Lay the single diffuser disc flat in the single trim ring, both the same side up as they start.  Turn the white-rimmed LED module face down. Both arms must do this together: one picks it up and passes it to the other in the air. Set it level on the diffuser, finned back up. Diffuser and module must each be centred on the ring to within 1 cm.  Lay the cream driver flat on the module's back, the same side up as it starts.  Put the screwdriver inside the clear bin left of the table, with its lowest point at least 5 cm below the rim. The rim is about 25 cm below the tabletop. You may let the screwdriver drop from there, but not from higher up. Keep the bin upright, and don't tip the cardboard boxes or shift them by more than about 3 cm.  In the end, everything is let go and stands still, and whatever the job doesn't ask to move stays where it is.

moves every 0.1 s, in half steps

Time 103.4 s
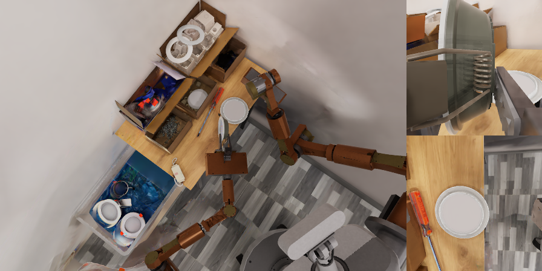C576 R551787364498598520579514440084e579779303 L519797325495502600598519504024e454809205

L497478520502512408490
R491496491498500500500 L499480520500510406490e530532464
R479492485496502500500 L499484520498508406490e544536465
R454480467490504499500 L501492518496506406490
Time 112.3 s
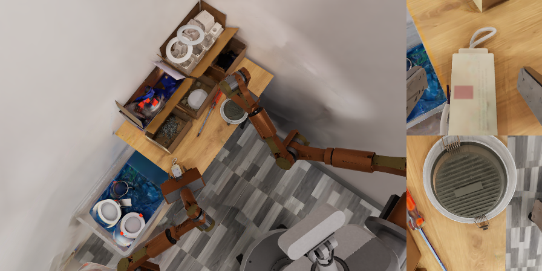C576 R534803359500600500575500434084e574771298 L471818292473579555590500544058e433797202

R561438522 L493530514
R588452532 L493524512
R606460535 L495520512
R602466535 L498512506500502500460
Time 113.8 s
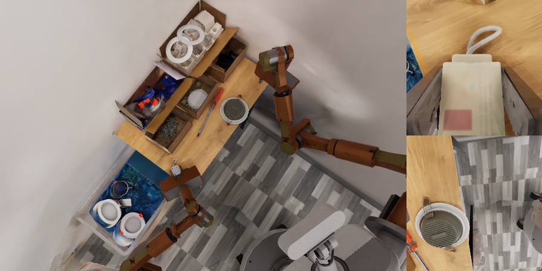C576 R565789369500600500575500434084e579773310 L470822294473579555590500544032e435799201

L508450499
L512428499
L527436518502506500490e527490544
L540454535502512500490e535494546
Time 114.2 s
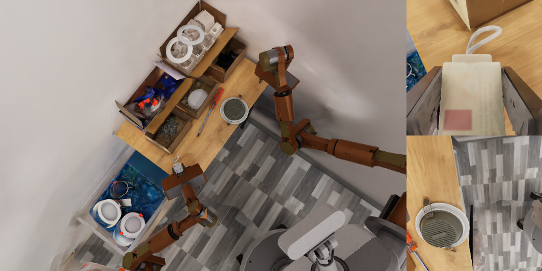C576 R565789369500600500575500434084e579773310 L473811295474579556591500542032e437797207

L562474560500518500490
L575486583500522500490
L582488592500524500490
L582488592500526500490
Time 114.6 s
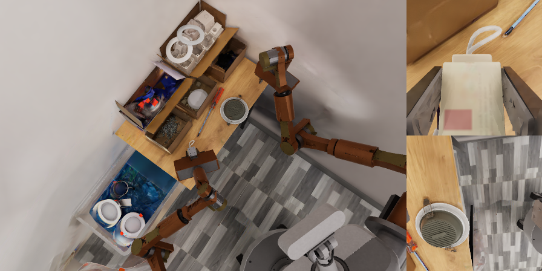C576 R565789369500600500575500434084e579773310 L487807310483579559596500528032e445792219

L584490592502526498490e559480554
L582490592502524498490e563480552
L584490592500524500490
L584488592500524500490
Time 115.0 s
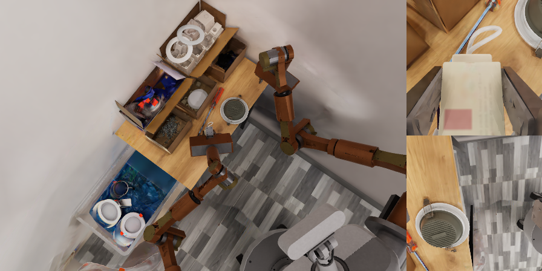C576 R565789369500600500575500434084e579773310 L506806332496579561600500507032e458786232

L584488592500524500490
L584488592500526500490
L582488590502524500490e571456547
L581490585502522500490e577454543
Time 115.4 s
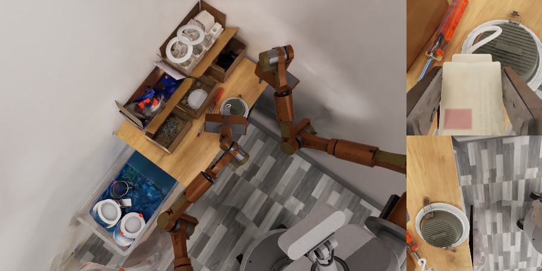C576 R565789369500600500575500434084e579773310 L524805351507579561599500488032e471776243

L564502566500518498490
L545512553500512500490
L527532540
L518542531
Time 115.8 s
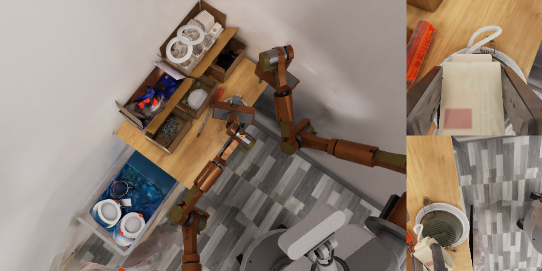C576 R565789369500600500575500434084e579773310 L532808362512579560598500481032e481771247

L509536517
L506524504
L502516502e492496501
L500514500e488492501
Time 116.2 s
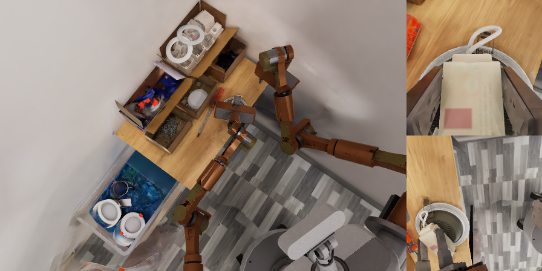C576 R565789369500600500575500434084e579773310 L533814363512579560598500480032e483771247

L498512498
hold
hold
hold
L500500500500500500521
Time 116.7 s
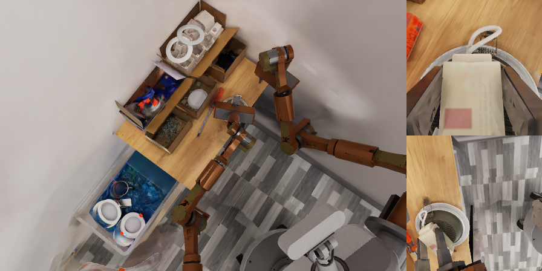C576 R565789369500600500575500434084e579773310 L533814364512579560598500481035e483771247

L500500500500500500521
L500500500500500500514
hold
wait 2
L500488494
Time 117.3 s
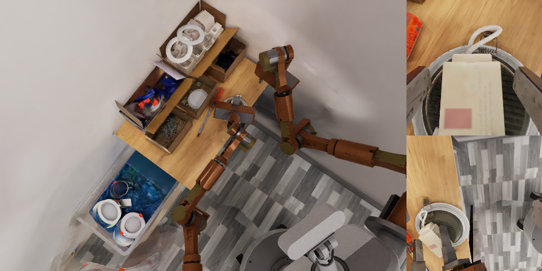C576 R565789369500600500575500434084e579773310 L533814363512579560598500481052e482771247

L499476488
L495462480
L492450473
L480460471497502508466
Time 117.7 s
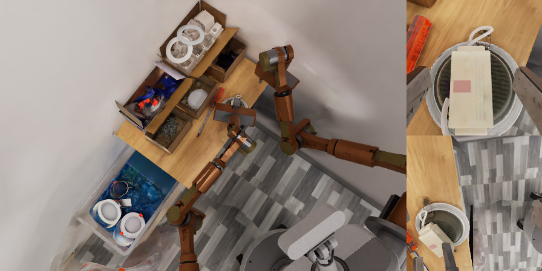C576 R565789369500600500575500434084e579773310 L532807358511580560598501480043e478769247

L470476468493502516466
L447498458486504531484e475472508
L429516449483508543495e477470509
L417522447481510549500
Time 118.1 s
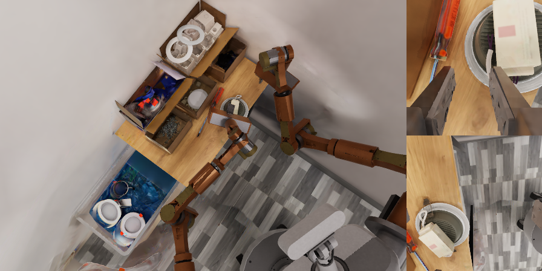C576 R565789369500600500575500434084e579773310 L519807349493586551594523475020e473765249

L417524445479510551500
L429520451481508545500
L437518458485506539500
L458512471490504525500
